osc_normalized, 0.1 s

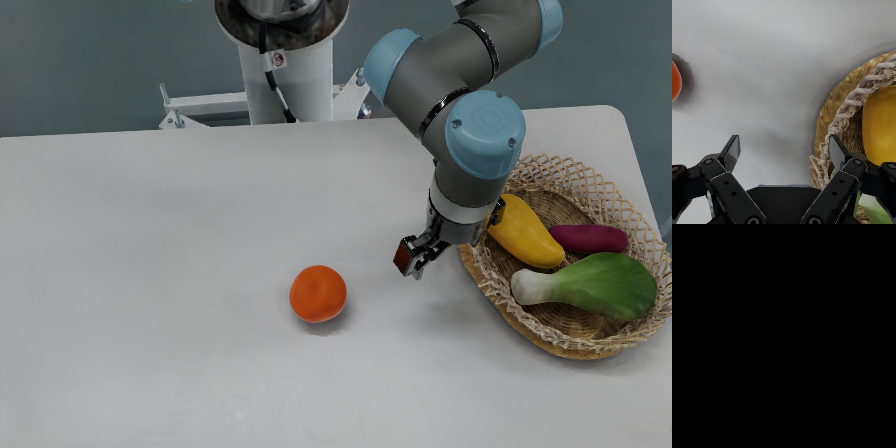R 414 433 82, 0 -1 -100, -81 59 0, 88. Camera 855 461 973, -43 -18 -89, -39 92 0

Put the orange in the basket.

[0.079, -0.124, -0.002, 0.000, 0.000, -0.062, -1.00]
